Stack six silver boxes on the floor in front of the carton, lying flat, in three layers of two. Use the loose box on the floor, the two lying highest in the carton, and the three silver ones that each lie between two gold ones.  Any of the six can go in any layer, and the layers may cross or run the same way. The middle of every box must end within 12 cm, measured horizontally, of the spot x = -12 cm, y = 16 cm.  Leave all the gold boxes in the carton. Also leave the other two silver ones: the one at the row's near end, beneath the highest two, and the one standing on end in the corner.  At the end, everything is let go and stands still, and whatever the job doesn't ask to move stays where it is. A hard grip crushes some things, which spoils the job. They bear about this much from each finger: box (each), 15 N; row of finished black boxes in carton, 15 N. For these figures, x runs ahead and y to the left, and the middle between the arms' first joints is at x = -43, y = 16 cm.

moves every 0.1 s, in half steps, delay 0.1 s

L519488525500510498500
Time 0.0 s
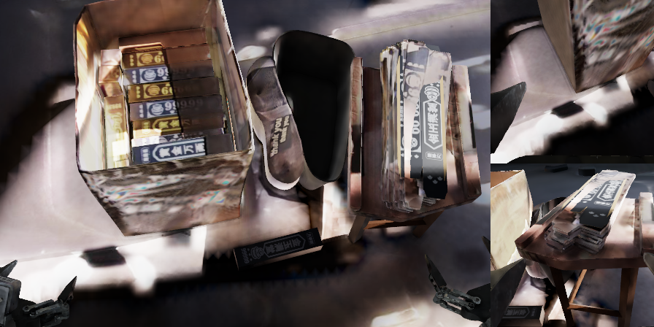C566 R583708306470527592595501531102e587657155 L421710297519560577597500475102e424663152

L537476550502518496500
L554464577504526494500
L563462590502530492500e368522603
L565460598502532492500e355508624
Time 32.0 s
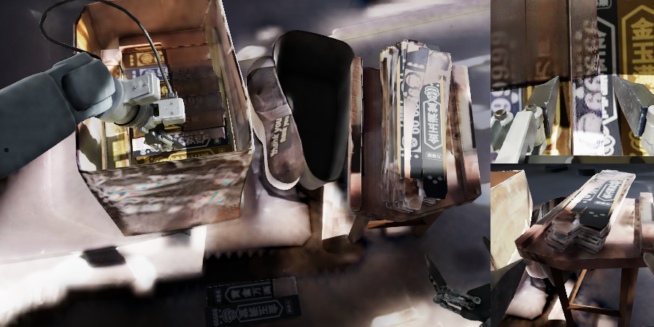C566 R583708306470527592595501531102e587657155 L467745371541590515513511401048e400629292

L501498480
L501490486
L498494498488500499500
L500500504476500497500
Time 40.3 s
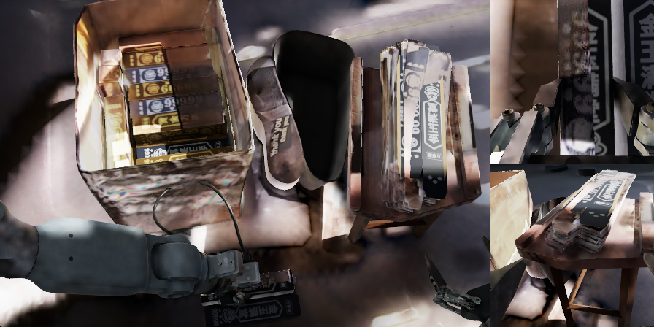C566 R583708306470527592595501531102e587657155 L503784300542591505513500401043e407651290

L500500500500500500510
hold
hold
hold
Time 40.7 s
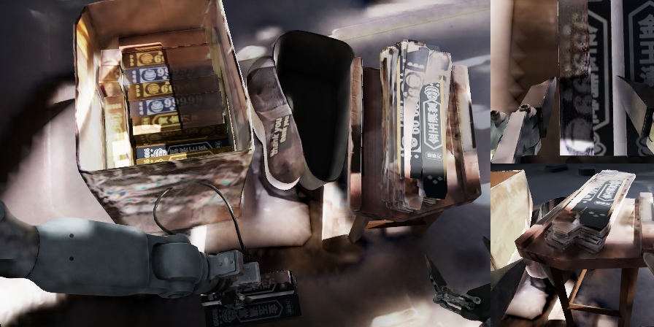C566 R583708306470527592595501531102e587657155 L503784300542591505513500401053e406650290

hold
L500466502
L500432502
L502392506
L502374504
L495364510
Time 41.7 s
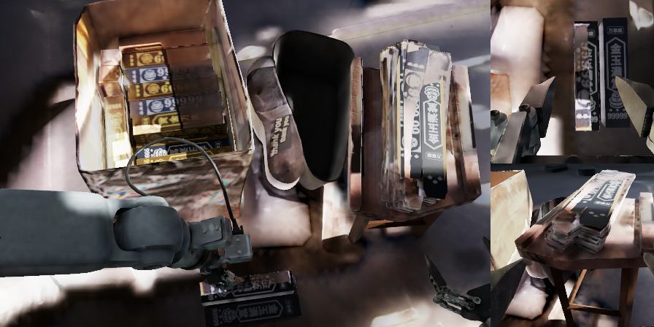C566 R583708306470527592595501531102e587657155 L496740305542591505514499401053e390624283

L464370534504502500500
L462372542
L461372546506500500500
L458384566508498500500e482422457
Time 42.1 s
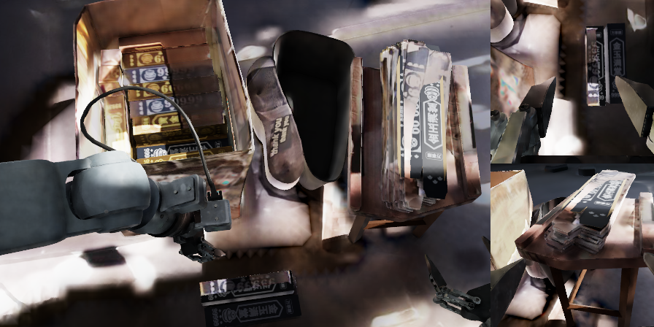C566 R583708306470527592595501531102e587657155 L488715312541591506513500401053e383609274

L457394580508500498500e494424468
L452422605508498500500
L451442623508496502500
L456468632508498502500
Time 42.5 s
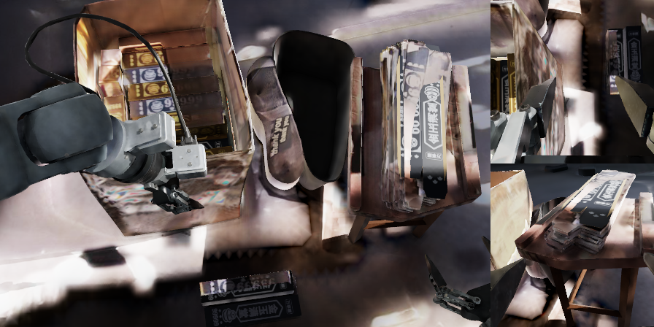C566 R583708306470527592595501531102e587657155 L480699330542591509512504401053e383598271

L460484640508498500500
L460498640506496502500
L460502638506496502500
L462512636508498502500
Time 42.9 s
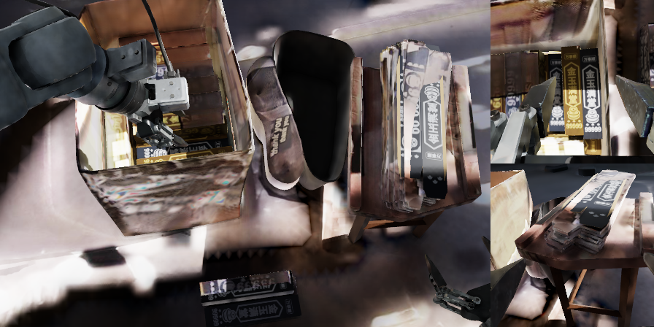C566 R583708306470527592595501531102e587657155 L474697356541590513512509401053e391597280

L460520638508498502500
L463542628508496500500e545558557
L463560624510496501500e543576553
L470588600508496500500
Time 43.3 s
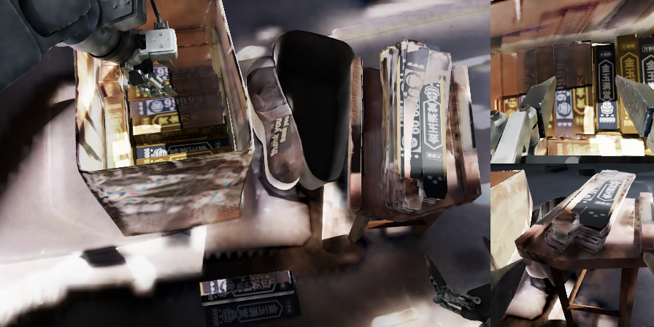C566 R583708306470527592595501531102e587657155 L467704382540590519512515402053e401605291

L477600589508498502500
L478614571508498502500
L478620561510496503500e547598527
L482610543508496502500e541594516
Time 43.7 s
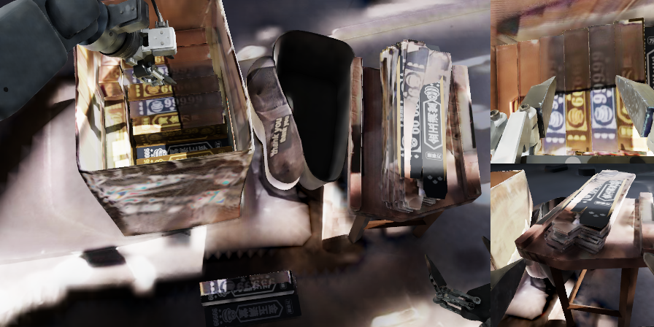C566 R583708306470527592595501531102e587657155 L463726398539589525512522403053e411621299

L490594533
L492566528504498500500
L489550523
L491524514
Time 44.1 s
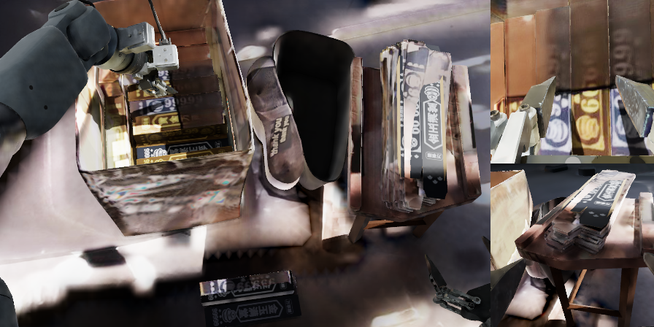C566 R583708306470527592595501531102e587657155 L462741403539588528513525404053e418634302

L498508506
hold
hold
hold
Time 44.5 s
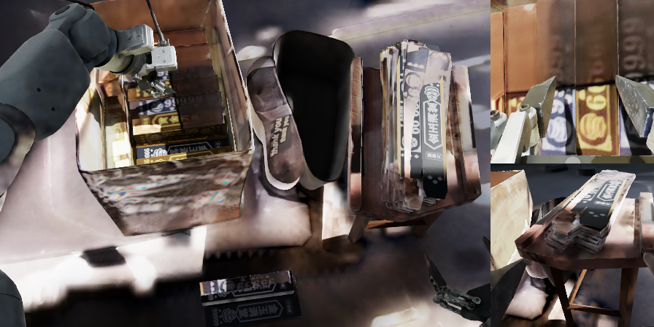C566 R583708306470527592595501531102e587657155 L461742404538588528513525404053e421636302

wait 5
L500508500498500498495
L500514500496500498495
L496518502496500500495
L496516502
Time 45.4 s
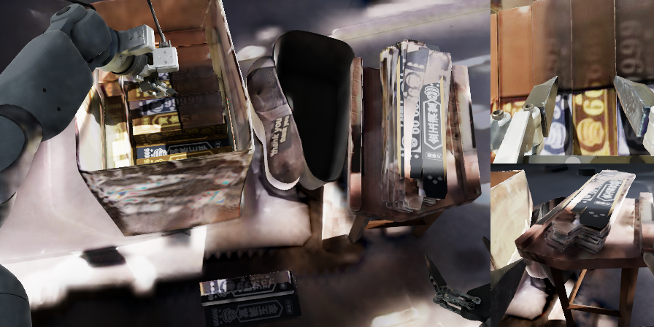C566 R583708306470527592595501531102e587657155 L462744403540588526512523403049e423638303

L496508498
L497508490
L497508484
L497506480
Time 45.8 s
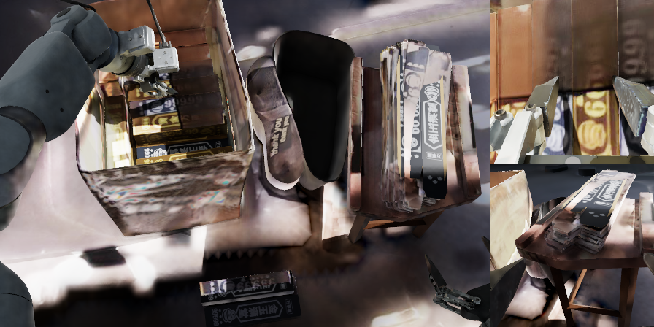C566 R583708306470527592595501531102e587657155 L462744403540588527513524404048e423638302

L497498482
L497490488
L499488480494500500500
L502490468488500499500
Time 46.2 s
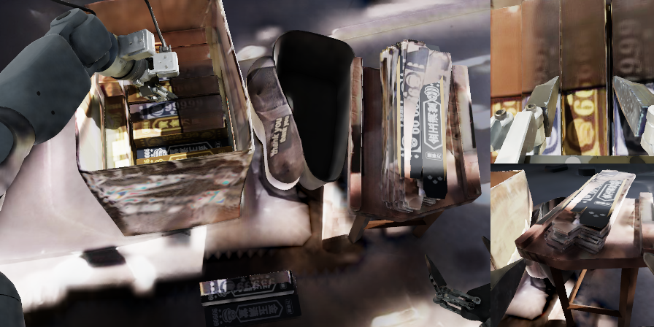C566 R583708306470527592595501531102e587657155 L462743400540588525513521403048e419636302

L502498458484500499500
L504504460484500499500
L499508474490500499500
L499510488e496512496
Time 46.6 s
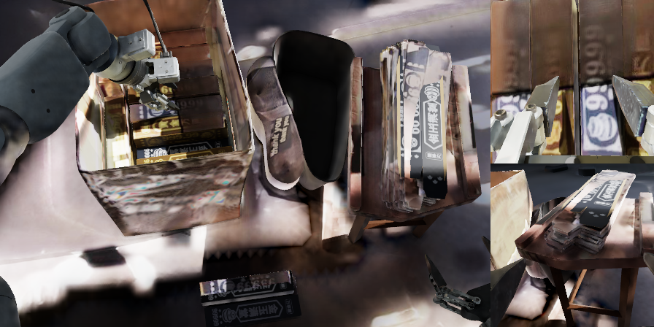C566 R583708306470527592595501531102e587657155 L464743392541590516513511401048e418635301

L496514492e498516496
L498514494
L498510494
L499508490
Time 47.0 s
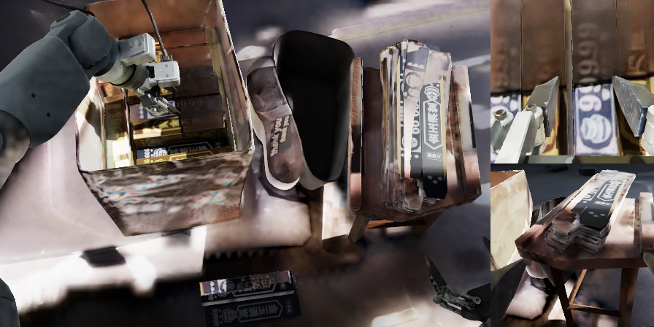C566 R583708306470527592595501531102e587657155 L464745392541590516513511401048e417636300

L499506482
L499506476
L499498480
L497490488
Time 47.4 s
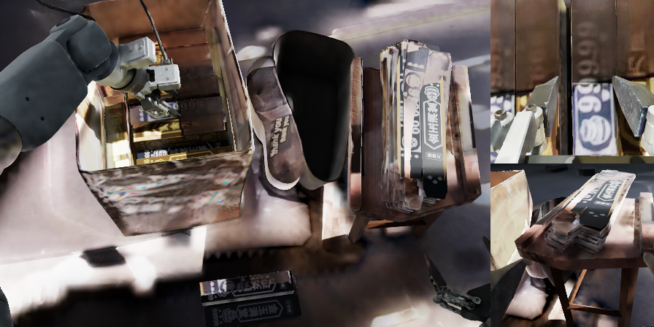C566 R583708306470527592595501531102e587657155 L464745389541590515513511401048e416636300

L496492500490500499500
L494500508484500499500
L493504516492498500500
L487502511
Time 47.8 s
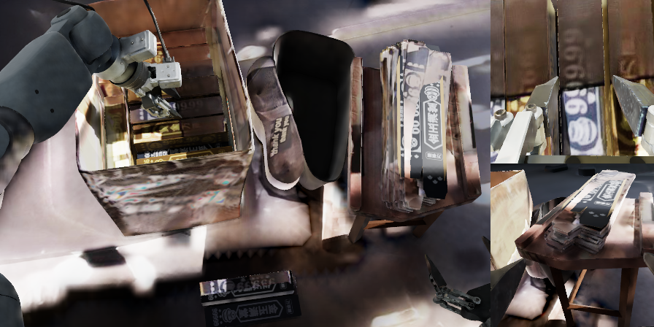C566 R583708306470527592595501531102e587657155 L465744389542590508512503401048e420637302

L490500503
hold
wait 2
L496502498
L498506496498500500500
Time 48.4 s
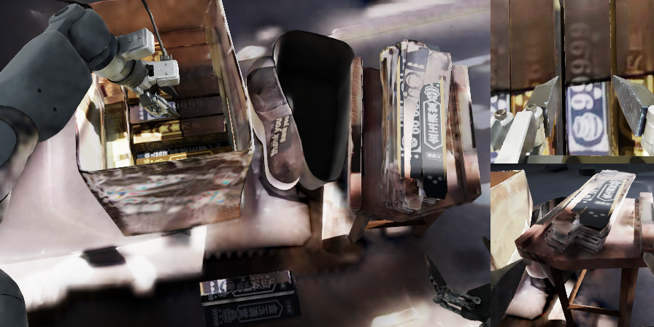C566 R583708306470527592595501531102e587657155 L463745389542590509513504401048e421638302

L500508498
L502508500
L502506500
L502506500
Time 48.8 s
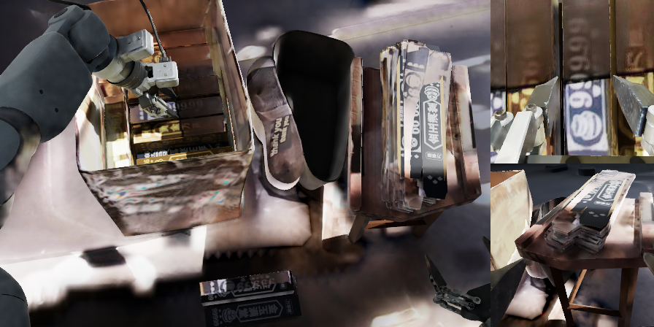C566 R583708306470527592595501531102e587657155 L463746389542591508513503401048e422639302

L504506500
L504508498
L504506496
L502506496
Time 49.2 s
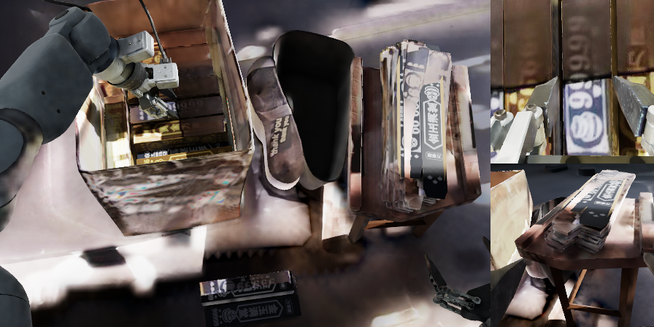C566 R583708306470527592595501531102e587657155 L463747389542591508513503401048e422640302

L502508496
L500512498
L500512498
L502512500
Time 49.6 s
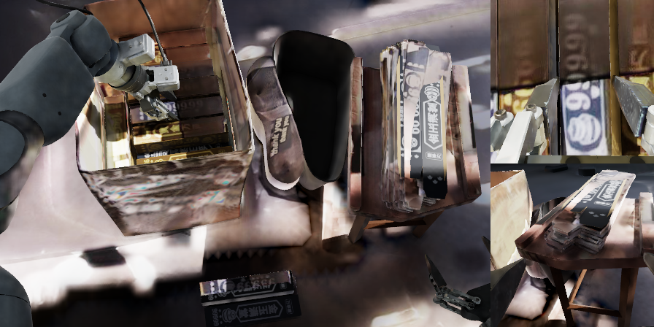C566 R583708306470527592595501531102e587657155 L463749388542591508513503401048e423640302

L502506500
hold
hold
hold
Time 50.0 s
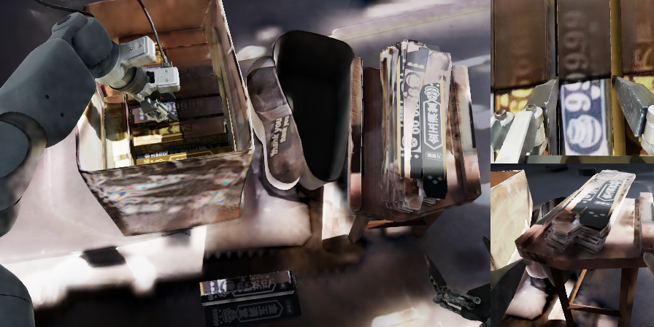C566 R583708306470527592595501531102e587657155 L463749388542591508513503401048e423641302

L502500500500500500495
L502500500500500500495
L502500500500500500494
L502500500500500500494
L502500500500500500494
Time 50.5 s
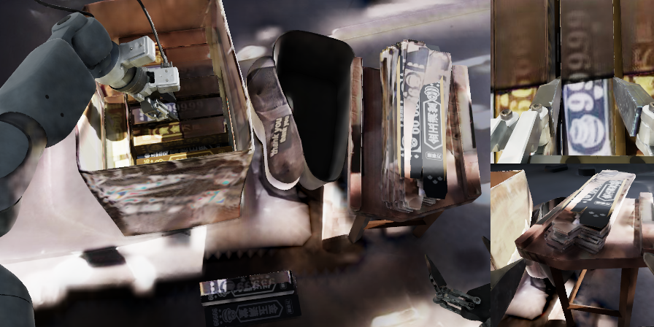C566 R583708306470527592595501531102e587657155 L463749388542591508513503401041e423641302

L502500500500500500494
L502500500500500500495
L500500500500500500495
L500500500500500500507
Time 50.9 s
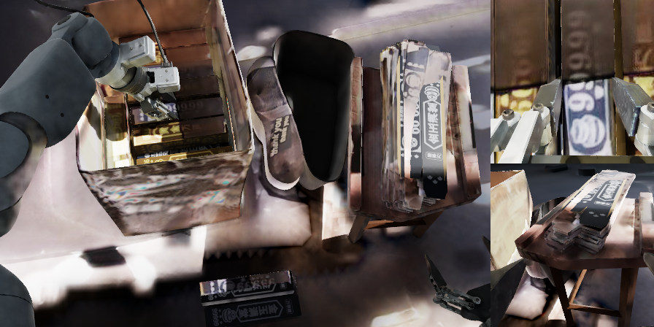C566 R583708306470527592595501531102e587657155 L463749388542591508513503401041e423641302

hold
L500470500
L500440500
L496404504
